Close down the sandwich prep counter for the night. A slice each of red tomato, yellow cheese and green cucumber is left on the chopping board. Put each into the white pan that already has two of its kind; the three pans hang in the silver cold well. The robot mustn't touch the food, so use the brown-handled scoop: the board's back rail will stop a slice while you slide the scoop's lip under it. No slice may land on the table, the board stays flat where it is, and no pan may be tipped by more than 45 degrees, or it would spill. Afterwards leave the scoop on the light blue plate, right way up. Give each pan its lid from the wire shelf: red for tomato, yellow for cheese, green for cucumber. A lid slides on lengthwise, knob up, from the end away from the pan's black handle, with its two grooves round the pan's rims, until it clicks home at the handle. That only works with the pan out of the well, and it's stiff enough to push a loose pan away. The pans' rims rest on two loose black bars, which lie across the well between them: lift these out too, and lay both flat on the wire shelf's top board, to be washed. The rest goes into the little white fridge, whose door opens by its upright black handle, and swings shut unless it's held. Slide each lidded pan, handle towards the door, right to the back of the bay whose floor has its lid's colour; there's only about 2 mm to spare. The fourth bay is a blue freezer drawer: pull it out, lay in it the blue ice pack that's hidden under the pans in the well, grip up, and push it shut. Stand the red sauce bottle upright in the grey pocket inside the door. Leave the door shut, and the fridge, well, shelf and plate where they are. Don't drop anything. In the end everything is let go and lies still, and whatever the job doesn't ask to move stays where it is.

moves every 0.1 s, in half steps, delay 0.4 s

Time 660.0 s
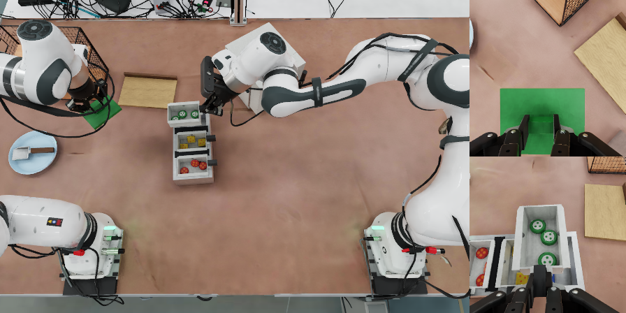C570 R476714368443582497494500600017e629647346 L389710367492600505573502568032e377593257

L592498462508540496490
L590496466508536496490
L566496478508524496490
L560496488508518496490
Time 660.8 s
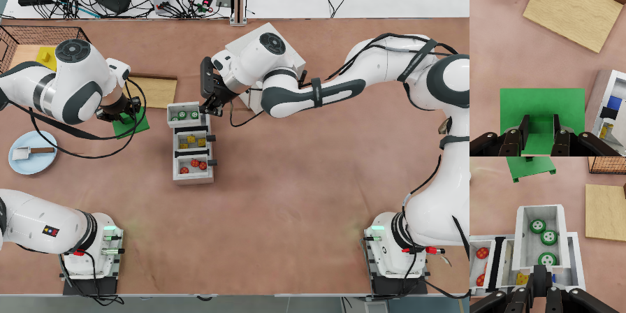C570 R476714368443582497494500600017e629647346 L415711357496600508593500536032e374594251

L540500508
L540500510
L540502510
L540502510
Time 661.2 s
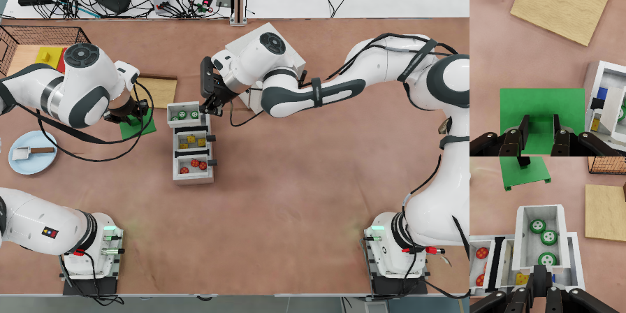C570 R476714368442582497494499600017e629647346 L420710355497599510595500531032e375594251

L540504510
L540504510502496496490
L536502510502496496490
L530502510502496496490
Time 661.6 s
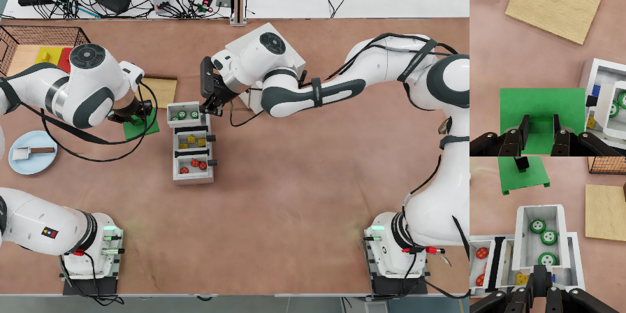C570 R476714368442582497494499600017e629647346 L423710355497599510596500529032e375594252

L524502510
L522502508
L520502508
L520502508
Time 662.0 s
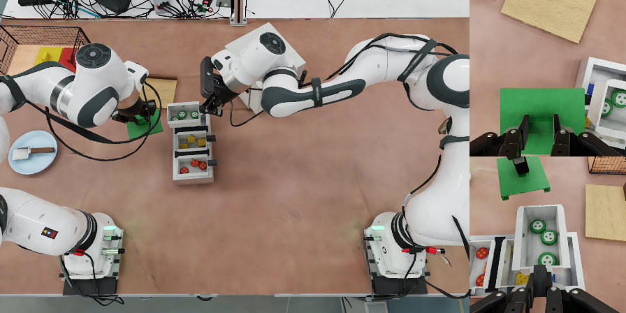C570 R476714368442582497494499600017e629647346 L426710356497599510596500529032e376593254

L516502506
L510502504
L504500504
L498500502
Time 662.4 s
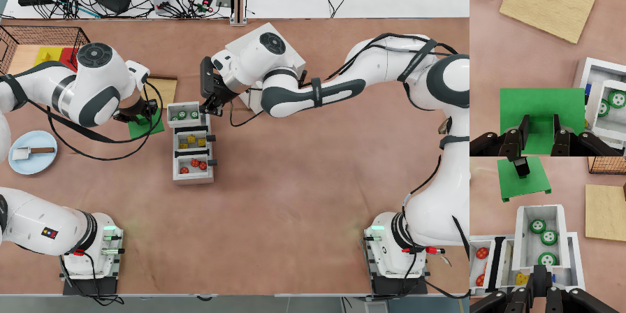C570 R476714368442582497494499600017e629647346 L427710356498599510595499530032e377593255

L496498502
L496498502
L496498502
L496500500
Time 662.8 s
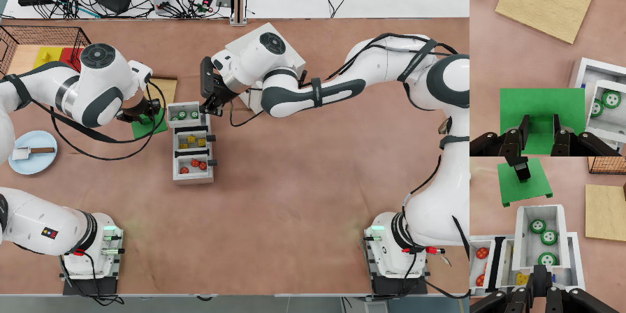C570 R476714368442582497494499600017e629647346 L430711356498599511595498531032e377593255

L496500500
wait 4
L504504498
L508508500502500502490
L512512500
L514516502504498502490
L510516502
L504514502
L498512506
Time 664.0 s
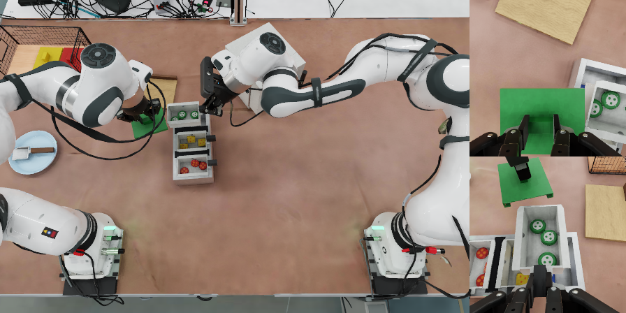C570 R476714368442582497494499600017e629647346 L430711357498599511595498531032e378593256

L494510510
L494512512
L494512514
L494512516500502502490
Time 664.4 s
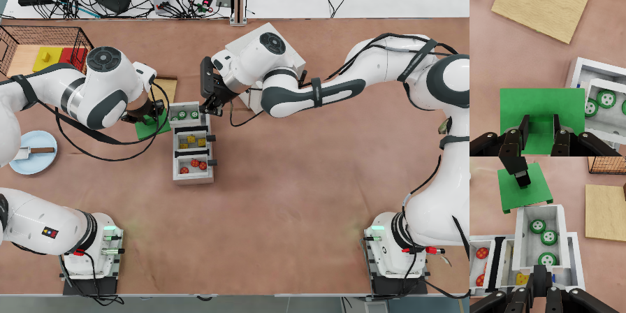C570 R476714368442582497494499600017e629647346 L432712357498599512595498531032e379593257

L496512516
L494510520
L494510524500506504490
L494508528500508504490
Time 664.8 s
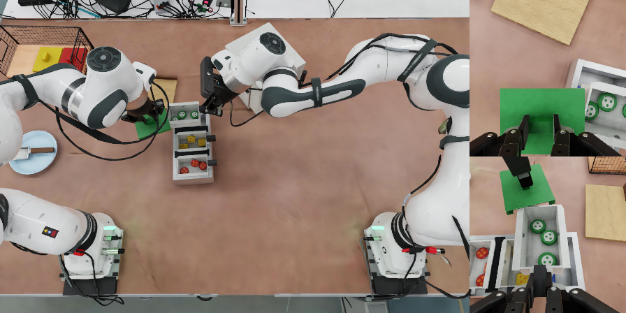C570 R476714368442582497494500600017e629647346 L432713358499599512595497532032e379593258

L494506530500510504490
L492504532498510504490
L492504526500508504490
L490504522500506504490
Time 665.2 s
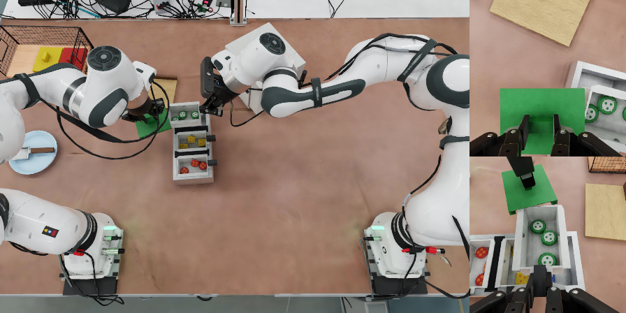C570 R476714368443582497494500600017e629647346 L432714359499599512595497532032e380592259

L490504516500506504490
L488504512500506504490
L488504512500506506490
L488504512500506506490
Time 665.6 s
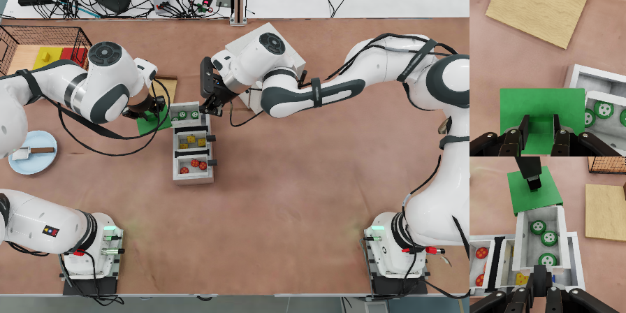C570 R476714368443582497494499600017e628647346 L432714361500599512595497530032e381592262

L490504510500504504490
L494504506
L496502502
hold
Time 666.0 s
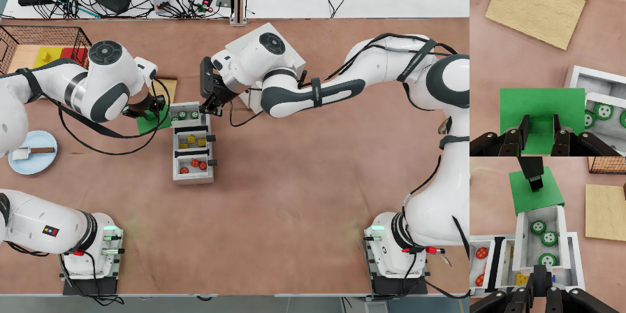C570 R476714368443582497494499600017e628647346 L432714362499599512596497529032e381592263

L504498498
L504498496
L504498496
L504498496
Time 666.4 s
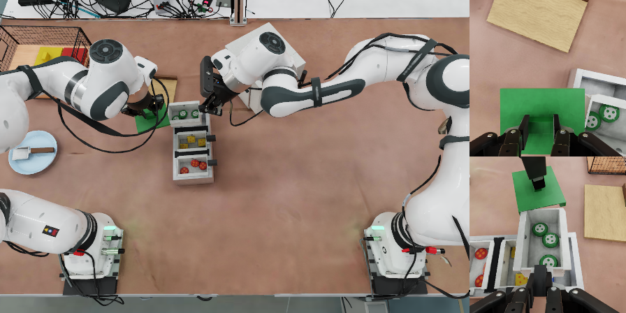C570 R476714369442582497494499600017e628647346 L430715364498599512596499528032e381592264

L502498496
hold
hold
hold
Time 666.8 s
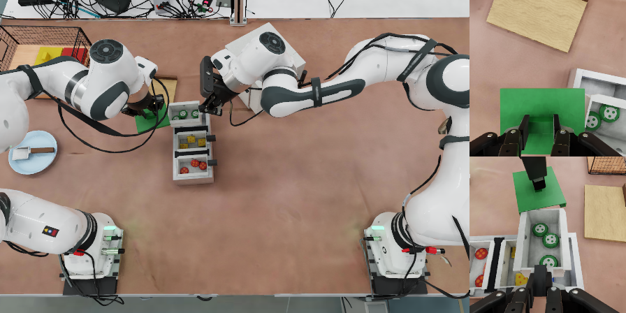C570 R476713369442582497494499600017e628647346 L431715364498599512596499528032e381592264

hold
L500498504502504496490
L502500510502510492490
L502500510502510492490
L502500510502508492490
R504502500 L502502506502504492490
R504502500 L506502504502502492490
L506502504502502492490
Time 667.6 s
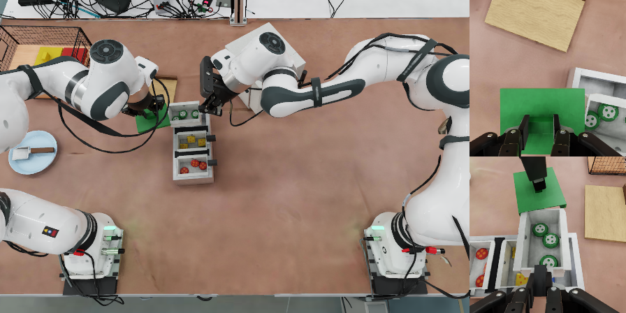C570 R476713368442582497494499600017e628647346 L431714364498599512597499525032e381592264

L506502502502502494490
L506502504502506494490
L506500506502508496490
L506498508500512498490
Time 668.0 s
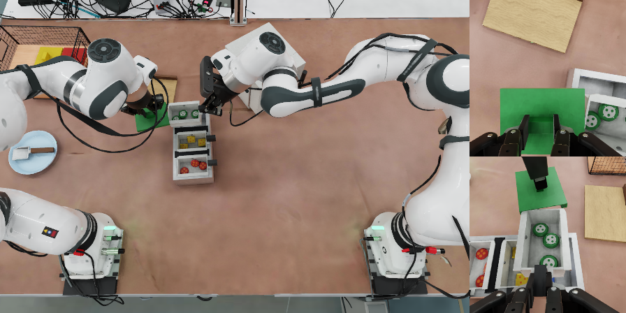C570 R476713368442582497494499600017e628647346 L431714364499599512597498523032e380592265

L506496508500514500490
L506496510500514500490
L508498510500514500490
L512498512500516500490
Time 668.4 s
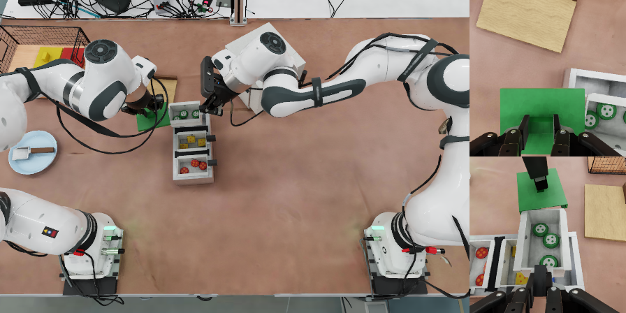C570 R476714369442582497494499600017e629647346 L431715365502599513598495520032e380592265

L516498512500516500490
L522498510500512500490
L526498508498508500490
L530498508498506500490
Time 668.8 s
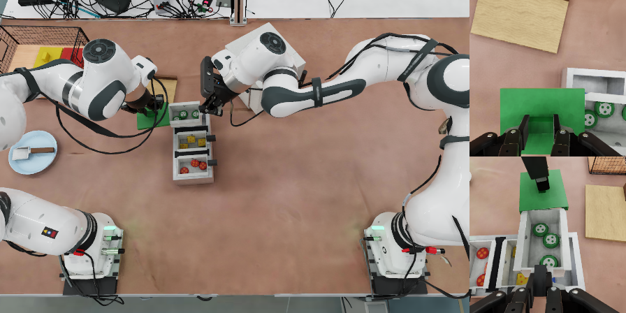C570 R476713368442582497493500600017e629647346 L431715366503599513599495513032e380592265

L528498508
L524498506
L518498506
L514498504
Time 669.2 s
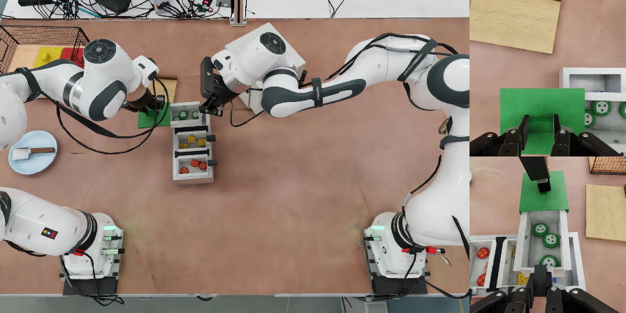C570 R476713368442582496493500600017e629647346 L433715366504599514600495507032e380592265

L512498504
L512498504
L512498504
L508498502
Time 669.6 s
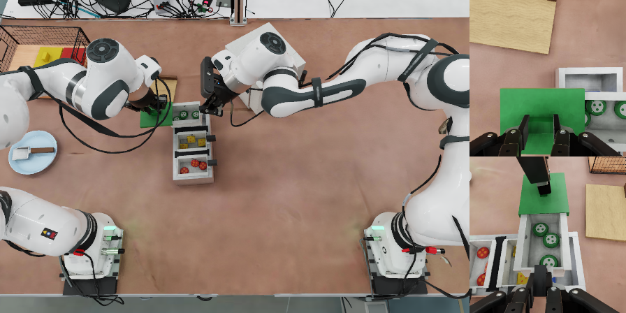C570 R476714368443582496493500600017e629647346 L434714366505599514600494506032e380592267

L504498500
R496500498
R496500498
R496500498
R496500498 L498498498
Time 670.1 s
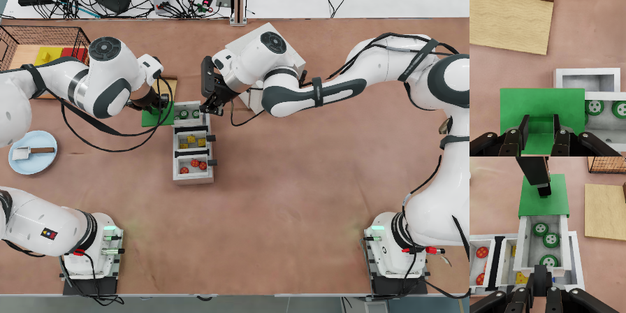C570 R477714369443582497494500600017e629647346 L436714367505599513600494506032e381592268

R496502498 L496498498
R496502498 L496500498
L496500498
L496498500
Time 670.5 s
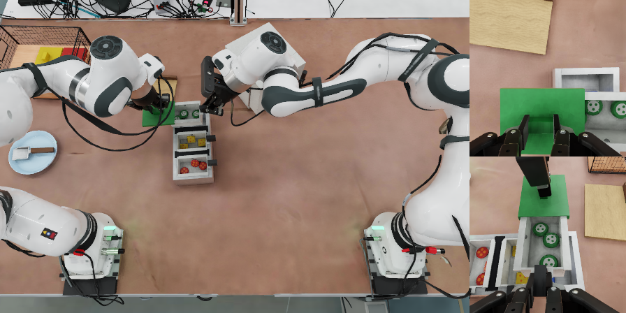C570 R477714368443582497494500600017e629647346 L436714367505599513600495505032e381592268

L496498500
L512498500
L528498502
L542498502
L554500504502500500490
R500500504 L558502506
R500500506 L560504508502500498490
R500500508 L560506508
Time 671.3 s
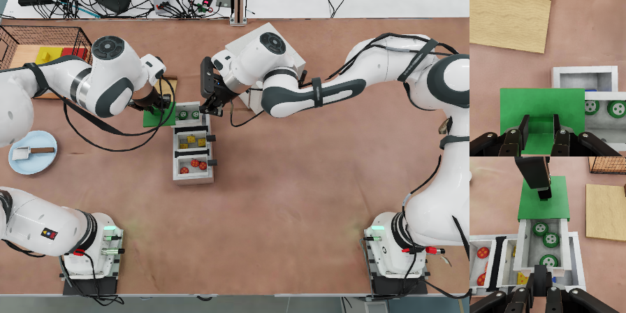C570 R476714368443582496493500600017e629647346 L438714367505599513600495505032e381592268

R500500506 L562506510
R500496506 L552504508
R498496504 L552504508
R498496504 L548504508
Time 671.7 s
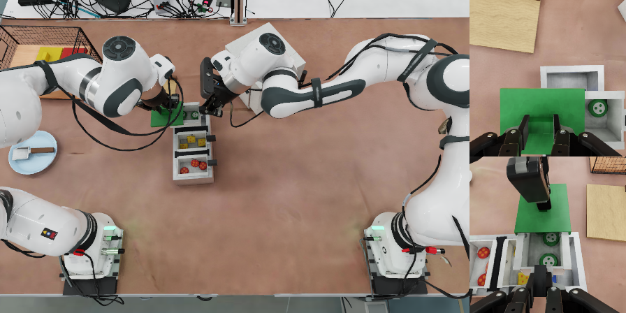C570 R476714368443582496493500600017e629647346 L445713366505599513600494505032e383592270

R498496504 L546504506
L538504506
L534504504
L532504504
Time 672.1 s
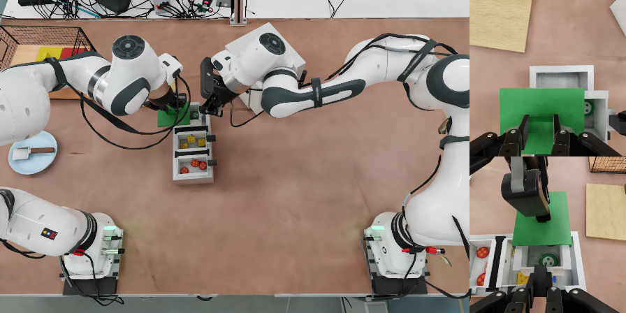C570 R476714368443582496493500600017e629647346 L450713367506599513600493506032e385592273

L528506504
L530506502
L530506502
L528506502
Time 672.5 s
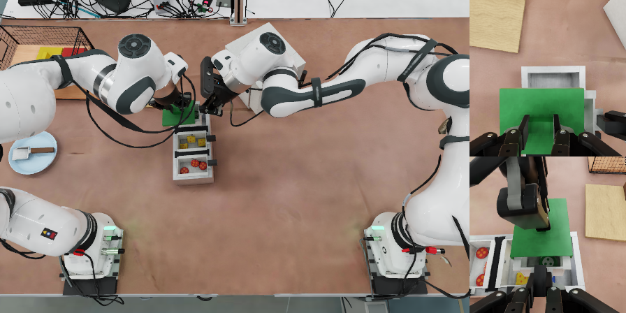C570 R476714368443582497494500600017e629647346 L454713367507599513600492506032e386592275

L522506502
L518506502
L514506502
L510508500
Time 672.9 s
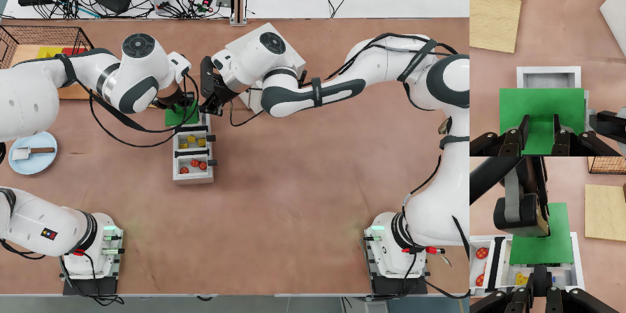C570 R476714368442582497494500600017e629647346 L456713367507599513600492506032e387592276

L508508500
L508508500
L508508500
L506506500
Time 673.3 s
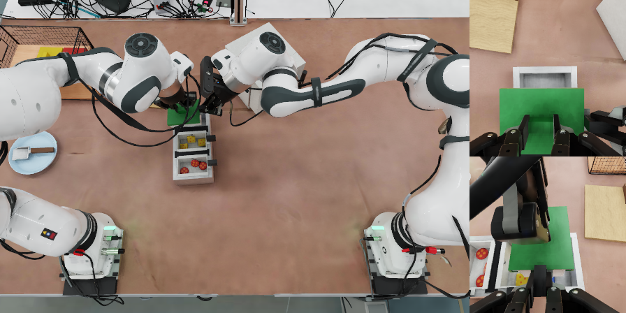C570 R476713368442582497494500600017e628647346 L458713368507599513600492506032e387592277

L506504500
R498496498 L504502500
R498496498 L504502500
R498494498
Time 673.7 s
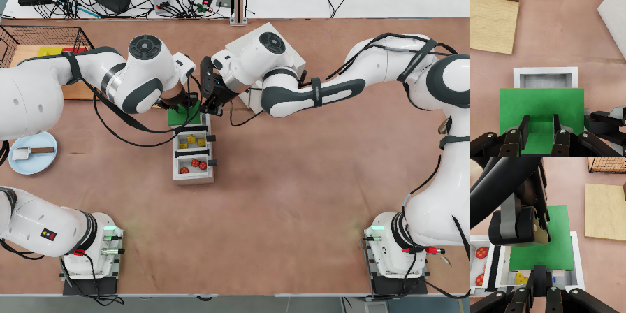C570 R476714369443582497494500600017e628647346 L458713368505599514600494506032e388593277

R498494498
R498494498
R498494498
R498496498
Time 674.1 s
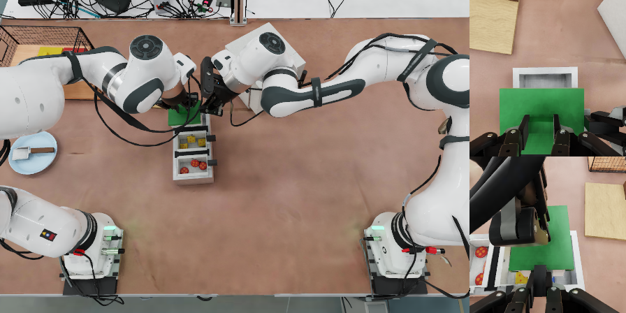C570 R477714369443582497494500600017e628647346 L459714368505599514600494505032e388593278

R498496498
R498496498
R498496498
R498496498 L504500500502500498522
R498496498 L504500500502500498522
R498496498 L504500500502500498522
L498502500500500500513
R502504500 L488502502
R502504502 L486502504
R502504502 L488502504
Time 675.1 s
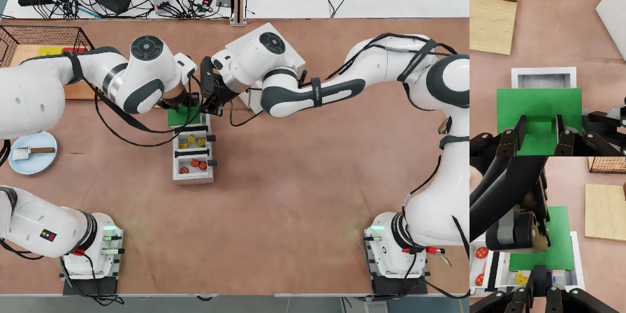C570 R476714368443582497494500600017e628647346 L460714368506599515600493504046e388593278

R502504502 L488500504
R504504502 L488500502
R504506502 L490500502
R504506502 L492498500
R504506502 L494498498
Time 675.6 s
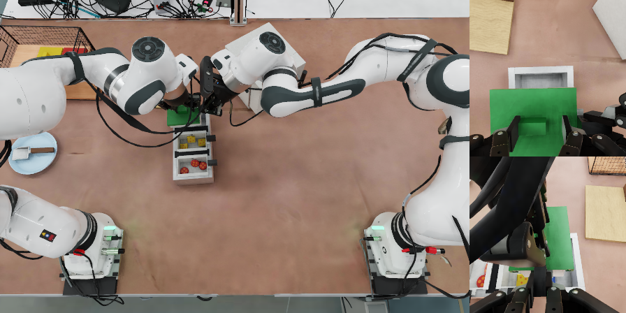C570 R476713368442581496494500600017e628647346 L461714367506599515600493504053e388593278

R504504502 L494472496
R504504502 L492446496
R504504502 L470432500500494500500
R504502502 L448424506500488498500
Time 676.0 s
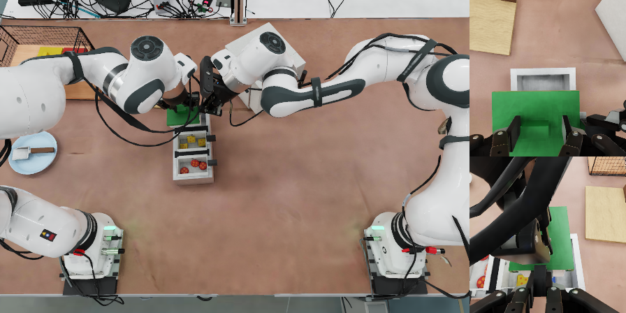C570 R476713368442581496494500600017e628647346 L460714368506599515600493505053e388593278

L424438508498480498500
L408454508496474496500
L404468508496470496500
L402478506496468494500
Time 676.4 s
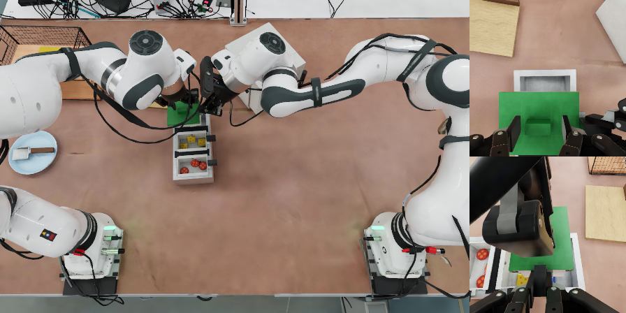C570 R476714368442581496494500600017e628648346 L458710369505599515600494507053e387592276

R518480512500506498490 L404482502494468494500
R532458526500514498490 L406482500494468494500
R548438538500520498490 L406480500496468494500
R560426542500524498490 L408480500496468494500
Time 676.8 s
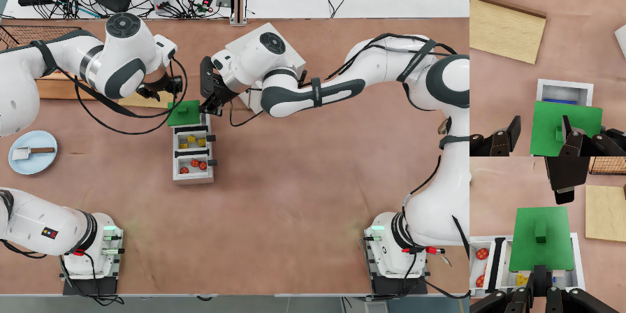C570 R476714368442581496493500600017e629647346 L445703374502599515598495519053e384592271

R566424538500528496490 L410480500496468494500
R568428532500528496490 L410478500496468494500
R568432528500528494490 L412478500496468494500
R568434528500528494490 L412478502496468494500
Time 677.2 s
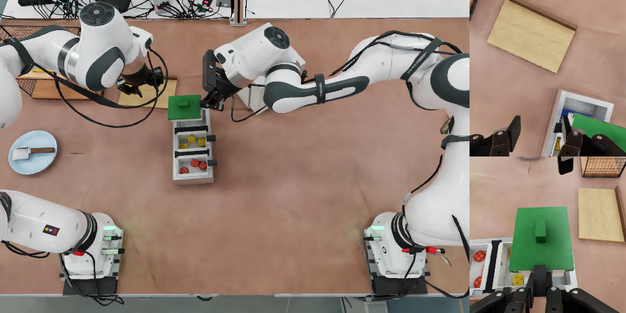C570 R478709373441580499497500600017e631646346 L430701378500599513594495535053e381592269

R570438530498530494490 L414478502496468494500
R570440534498532494490 L414478506496468494500
R576450538496534496490 L414476508496468494500
R578458542496536496490 L416476510496468494500
